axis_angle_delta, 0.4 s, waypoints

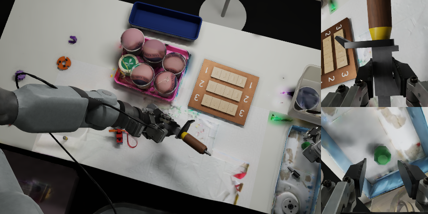R 426 -382 51, 3 -2 -100, 54 84 0, 46. L 353 51 108, 15 -64 -75, -89 25 -39, 24. Camera 142 42 1317, 22 6 -97, 26 -97 0

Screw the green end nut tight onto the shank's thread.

right position: 0.1 0.0 -1.8; rotation: 0.62 -0.18 -0.76 0.4; gripper: 4.6
left rotation: 0.24 0.86 -0.46 0.1; gripper: 0.0
